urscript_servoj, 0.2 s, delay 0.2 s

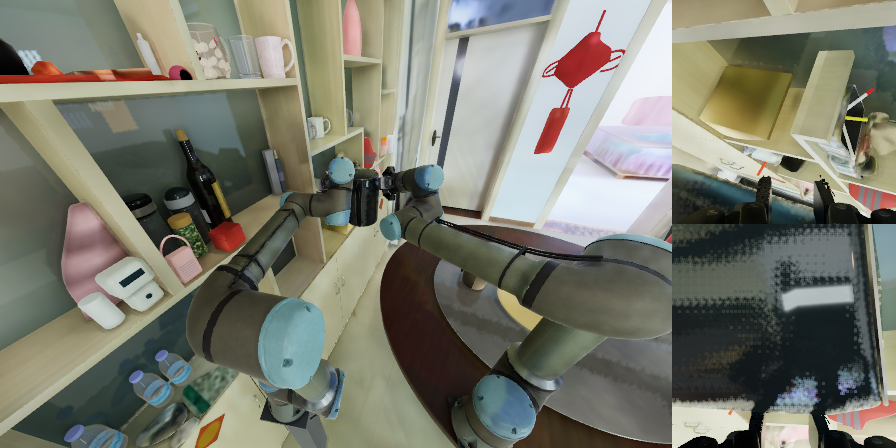R joints -48 -89 -97 -19 78 105, 620 -5 548, 80 44 -40, 42 6 91, 31. L joints -97 -80 -98 -36 104 77, 576 163 551, 83 15 -54, 52 16 84, 30. Camera -247 21 915, 82 18 -54, 16 -98 -8
servoj([-0.8385, -1.5524, -1.6938, -0.3301, 1.3614, 1.8254]) # right
rq_move(166) # right
servoj([-1.6915, -1.4004, -1.7090, -0.6339, 1.8204, 1.3471]) # left
rq_move(168) # left

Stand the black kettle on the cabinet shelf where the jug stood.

servoj([-0.8054, -1.5460, -1.6514, -0.3715, 1.3787, 1.8189]) # right
rq_move(168) # right
servoj([-1.6810, -1.3598, -1.6905, -0.6913, 1.8238, 1.3358]) # left
